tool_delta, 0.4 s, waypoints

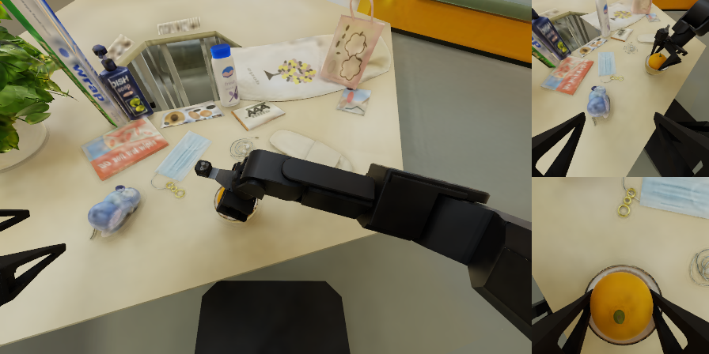R -84 480 219, -43 90 11, 25 0 97, 76. L -359 333 94, 41 64 65, 84 1 -54, 99. Base. Camera 549, 0 86 50, 100 0 0

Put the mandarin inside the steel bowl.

R494501504500500500496 L499499499501499500500 B500500500
